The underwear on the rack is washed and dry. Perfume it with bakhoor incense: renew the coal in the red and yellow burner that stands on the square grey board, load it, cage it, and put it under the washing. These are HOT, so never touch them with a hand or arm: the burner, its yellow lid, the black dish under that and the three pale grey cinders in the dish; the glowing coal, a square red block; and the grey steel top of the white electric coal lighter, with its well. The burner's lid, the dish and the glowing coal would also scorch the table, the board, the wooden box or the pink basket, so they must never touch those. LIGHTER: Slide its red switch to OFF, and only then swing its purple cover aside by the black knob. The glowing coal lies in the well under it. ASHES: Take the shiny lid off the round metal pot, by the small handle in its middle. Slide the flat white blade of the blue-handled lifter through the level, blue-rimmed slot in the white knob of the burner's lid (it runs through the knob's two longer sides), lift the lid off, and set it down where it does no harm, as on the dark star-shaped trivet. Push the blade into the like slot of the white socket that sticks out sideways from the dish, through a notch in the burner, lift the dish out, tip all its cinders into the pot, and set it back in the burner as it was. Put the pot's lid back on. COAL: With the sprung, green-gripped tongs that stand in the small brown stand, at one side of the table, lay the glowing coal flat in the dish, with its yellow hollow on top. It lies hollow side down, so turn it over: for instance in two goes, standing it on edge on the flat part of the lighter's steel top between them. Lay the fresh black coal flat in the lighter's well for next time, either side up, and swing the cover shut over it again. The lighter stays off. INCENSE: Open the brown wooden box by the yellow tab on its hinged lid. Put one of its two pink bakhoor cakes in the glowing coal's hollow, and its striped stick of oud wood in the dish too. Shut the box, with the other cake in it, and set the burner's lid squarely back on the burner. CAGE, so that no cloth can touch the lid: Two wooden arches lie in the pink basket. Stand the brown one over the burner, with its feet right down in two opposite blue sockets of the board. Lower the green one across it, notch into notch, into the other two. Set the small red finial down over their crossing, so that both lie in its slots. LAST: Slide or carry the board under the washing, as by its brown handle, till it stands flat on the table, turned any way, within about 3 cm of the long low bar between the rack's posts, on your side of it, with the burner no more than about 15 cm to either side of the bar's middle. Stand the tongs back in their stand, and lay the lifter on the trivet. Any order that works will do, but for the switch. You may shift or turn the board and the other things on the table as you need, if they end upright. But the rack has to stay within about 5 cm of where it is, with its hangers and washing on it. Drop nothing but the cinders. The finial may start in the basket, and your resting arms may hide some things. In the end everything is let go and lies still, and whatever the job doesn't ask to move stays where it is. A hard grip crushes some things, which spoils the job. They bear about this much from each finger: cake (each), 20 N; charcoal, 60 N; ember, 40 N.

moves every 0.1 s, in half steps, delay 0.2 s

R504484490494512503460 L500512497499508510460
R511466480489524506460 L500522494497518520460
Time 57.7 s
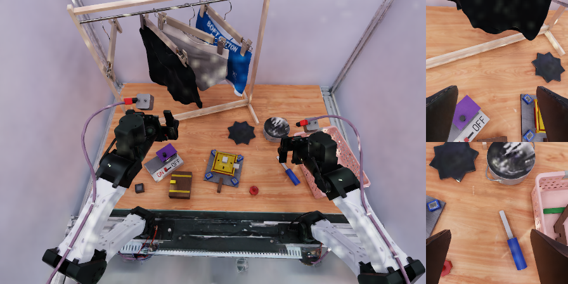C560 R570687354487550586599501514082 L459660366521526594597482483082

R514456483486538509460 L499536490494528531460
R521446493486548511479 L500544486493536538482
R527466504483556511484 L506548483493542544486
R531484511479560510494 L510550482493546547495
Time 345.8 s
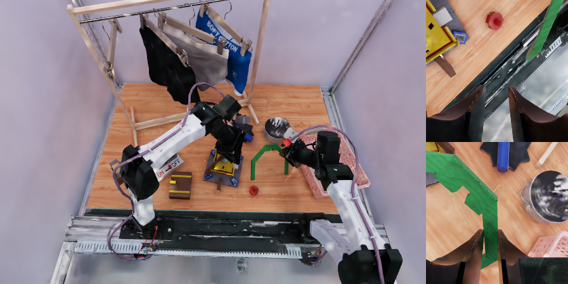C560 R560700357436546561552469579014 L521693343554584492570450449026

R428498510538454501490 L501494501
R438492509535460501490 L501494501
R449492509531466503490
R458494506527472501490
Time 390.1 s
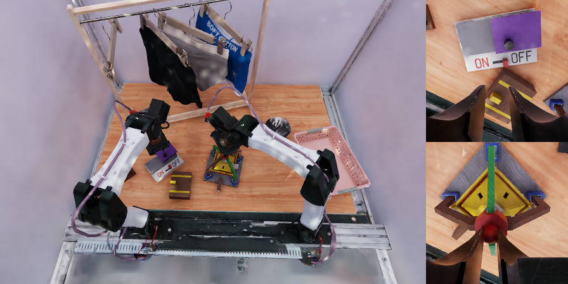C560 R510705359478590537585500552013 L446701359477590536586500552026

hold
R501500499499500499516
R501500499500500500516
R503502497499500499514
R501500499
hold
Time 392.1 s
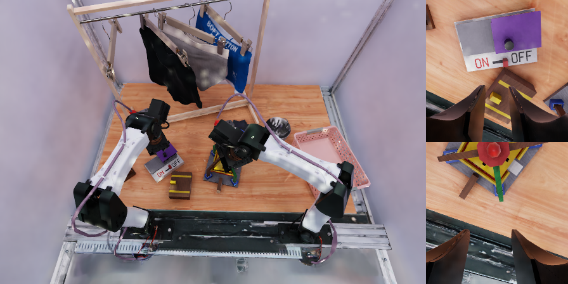C560 R518695337491592539594495533045 L446701359477590536586500552026

R511546455530558493500
R506552469537558497500
R490560484544554501500
R480570494545550503500
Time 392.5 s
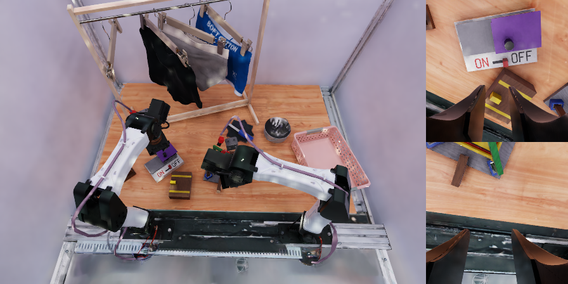C560 R518702325505589546599488512045 L446701359477590536586500552026

R479560507538540501500
R469564517538534504500
R463560523540528508500
R460564523540524508500
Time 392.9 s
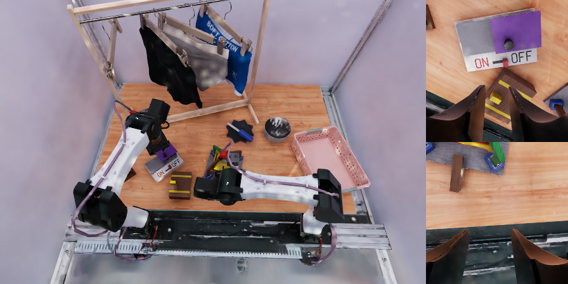C560 R514713322514580558599489490045 L446701359477590536586500552026

R470550518533516504500
R473542524528512506500
R476532527525510506500
R477534526523508503500
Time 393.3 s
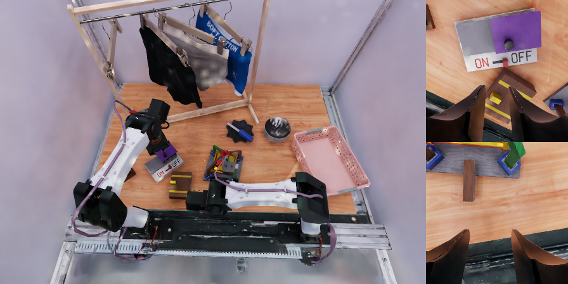C560 R509721322516574565598495482045 L446701359477590536586500552026

R482536521521506499500
R484532518520504497500
R489522517517502497500
R490518518517502497500
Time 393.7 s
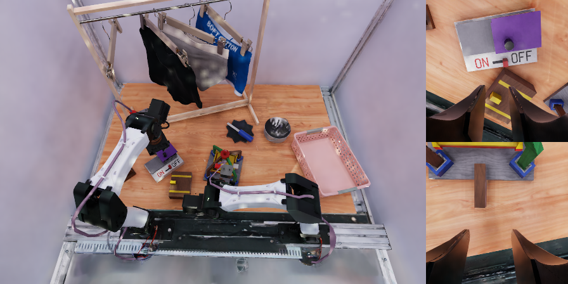C560 R506725323516571568598498478045 L446701359477590536586500552026

R492516517516502496500
R492518517516502496500
R490518516516500496500
R492510514514500497500
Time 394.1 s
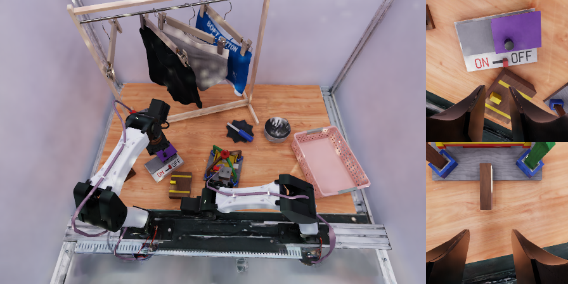C560 R505728324517569570597500477045 L446701359477590536586500552026

R494504514513500496500
R497502514513500496500
R500502514511498494500
R500500514511498494500
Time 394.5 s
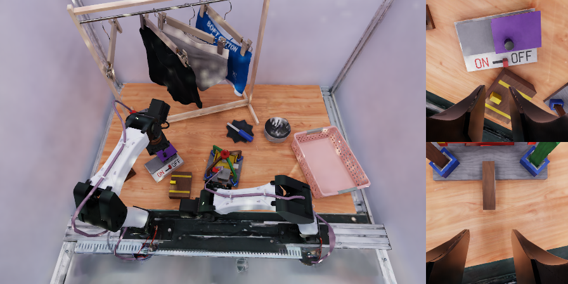C560 R504729324517569571597501476045 L446701359477590536586500552026

R500500514511498494500
R501500510508498494500
R501500507506498494500
R499498504
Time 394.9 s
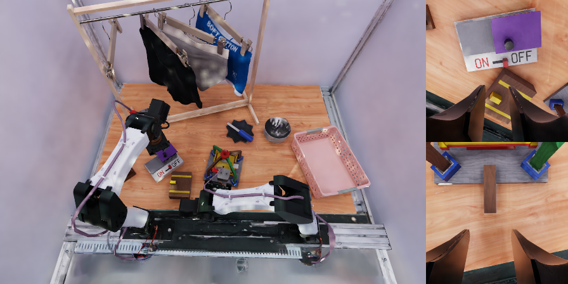C560 R504729325517566573597500476045 L446701359477590536586500552026

R499496501
hold
hold
hold
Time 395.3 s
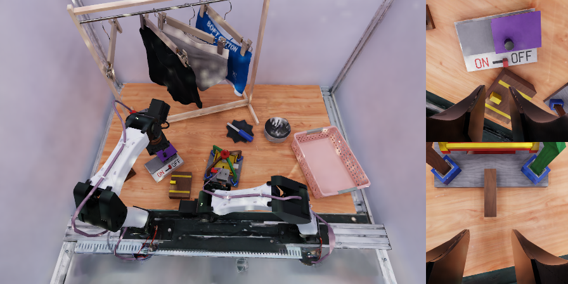C560 R503729326517564574597500477045 L446701359477590536586500552026

hold
hold
hold
hold
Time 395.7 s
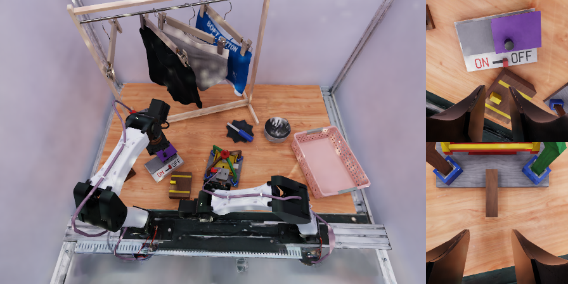C560 R503729326518564574597500477045 L446701359477590536586500552026

hold
R499506504
R499512510500500503500
R499516516
R501520521
R506524523
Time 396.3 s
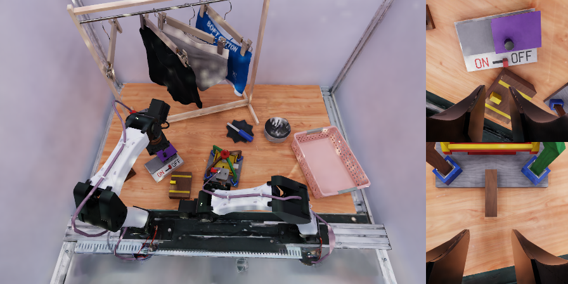C560 R503729326517565575597501478045 L446701359477590536586500552026

R513528527
R514528528
R513528527
R514526525
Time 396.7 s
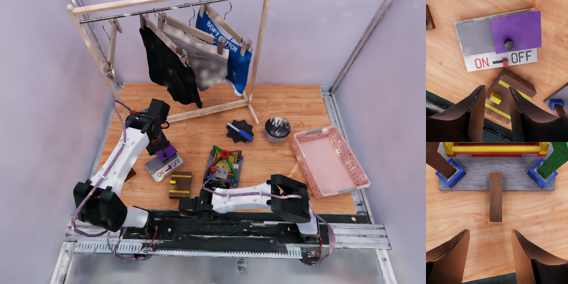C560 R503732329516565574597501478045 L446701359477590536586500552026

R513524524
R513520521
R513518521501500499500
R511518523
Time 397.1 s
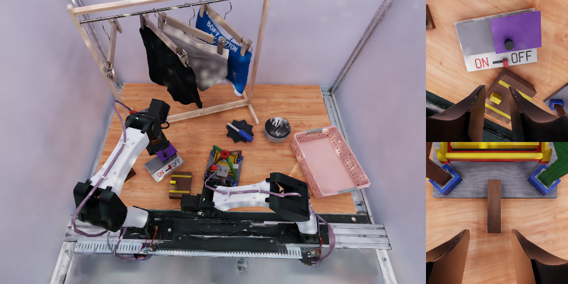C560 R504734331516565574598501478045 L446701359477590536586500552026

R513518521
R513516518
R511514514
R511512511
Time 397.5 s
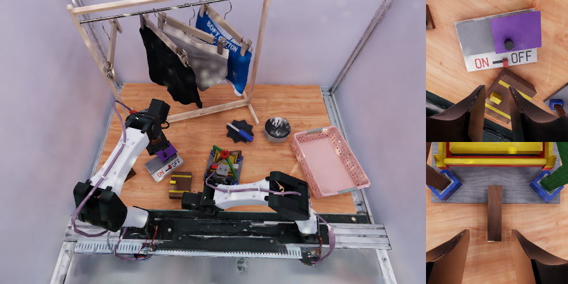C560 R504735333516565574598501478045 L446701359477590536586500552026

R513510510
R513510510
R513510510
R511508508
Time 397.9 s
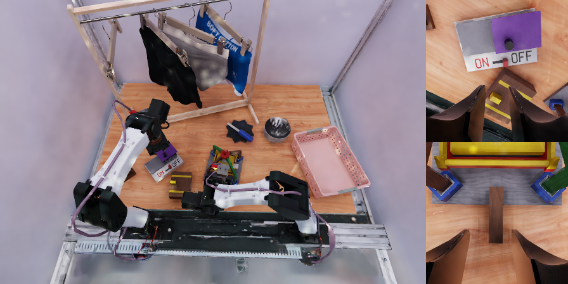C560 R504735333516565574598501479045 L446701359477590536586500552026

R504502507
hold
hold
hold
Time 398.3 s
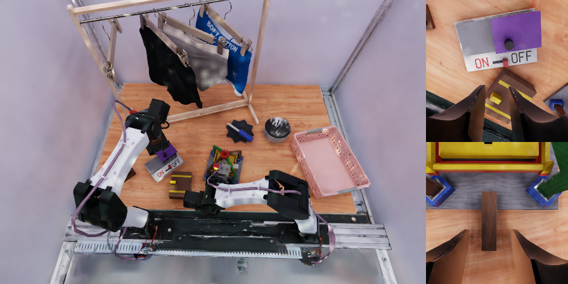C560 R505737334517564575598500478045 L446701359477590536586500552026

hold
hold
R500498500500502500460
R500498500500500500460
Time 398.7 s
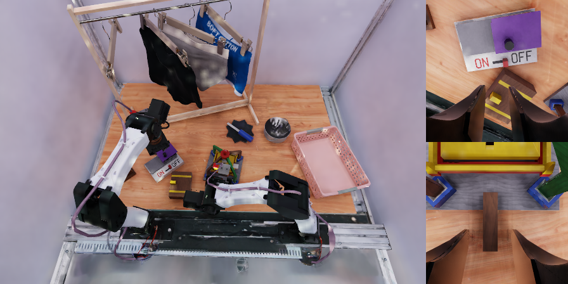C560 R505736334517564575598500478039 L446701359477590536586500552026

R500498500500500500467
R500498500500500500487
R500498500500500500487
R500498500500500500487
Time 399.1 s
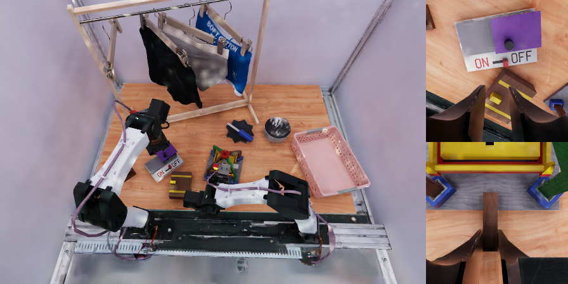C560 R505736334517564575598500478014 L446701359477590536586500552026

R500490500
R499484501499498499490
R490478510499494499490
R484474518499490499490
R470474538500484500490
R455474557500478503490
R445474569501474504490
R438476576500472506490
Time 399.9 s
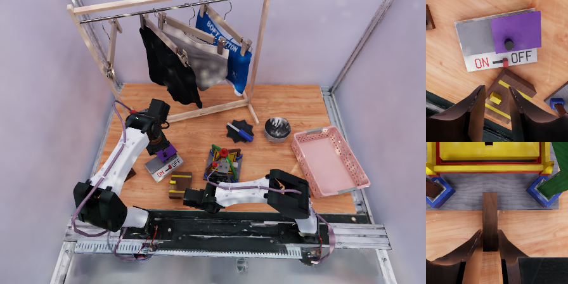C560 R505736337516564575598497481014 L446701359477590536586500552026

R432476574501470507490
R428476572501468507490
R424478571503468508490
R420478572501468510490
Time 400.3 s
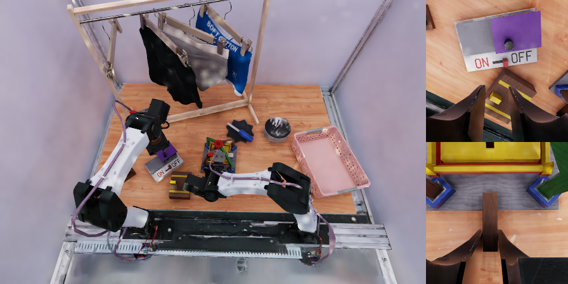C560 R502736347511565575599495490014 L446701359477590536586500552026

R415480574503468511490
R414480575501466513490
R414480575501466513490
R414480575501466513490
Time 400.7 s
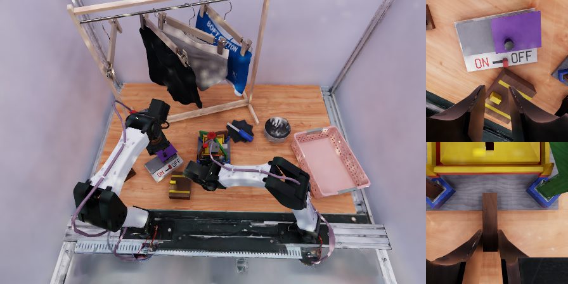C560 R497735358503566575600494501014 L446701359477590536586500552026

R414480575503466511490
R414482575504466513490
R417482569504466513490
R420482564503468514490
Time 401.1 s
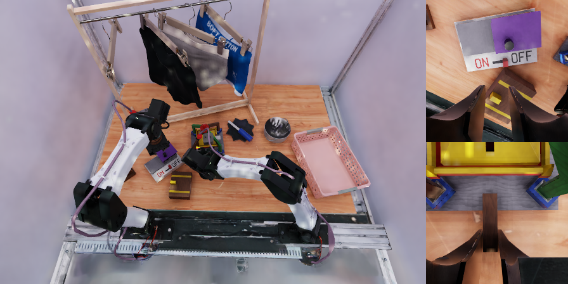C560 R492735368497566575599494510014 L446701359477590536586500552026

R427482551503472514490
R431482544503474514490
R435482537504476513490
R438484534504478513490
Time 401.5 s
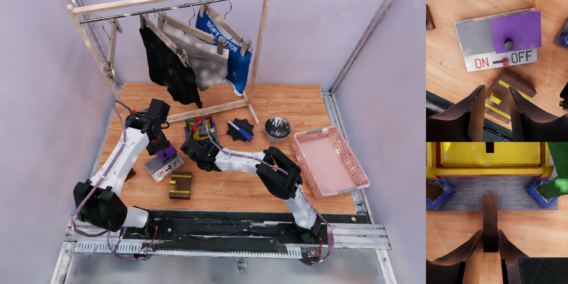C560 R488735375491567574598494517014 L446701359477590536586500552026

R438484531506478514490
R442488527504482516490
R445494521504482516490
R448500518504484516490
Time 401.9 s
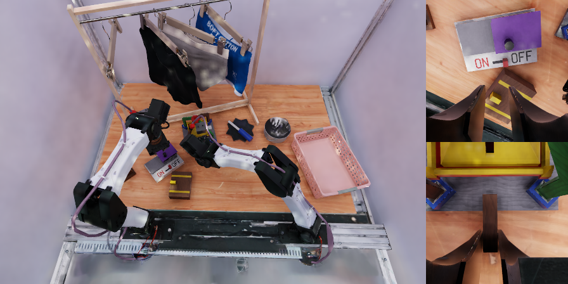C560 R486735378489567574598494520014 L446701359477590536586500552026

R449506514504486516490
R451506513504486513490
R453504510504486513490
R455504509503486511490
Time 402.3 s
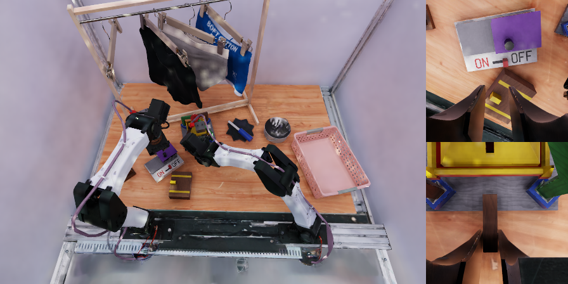C560 R486735379488566574598495521014 L446701359477590536586500552026

R455504509503486511490
R455504509503488511490
R455504509503488511490
R456504507503488511490
R466502503501490510490
